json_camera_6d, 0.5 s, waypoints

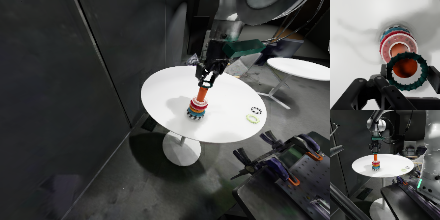R 189 -121 452, -1 69 72, -92 28 -28, 63. Camera 455, 2 -69 -72
{"arm": {"position": [0.189, -0.121, 0.452], "rotation": [0.399, 0.665, -0.631, -0.917, 0.281, -0.283], "gripper": 0.063}}

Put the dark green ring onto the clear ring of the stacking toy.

{"arm": {"position": [0.188, -0.103, 0.470], "rotation": [0.400, 0.666, -0.630, -0.917, 0.282, -0.284], "gripper": 0.023}}
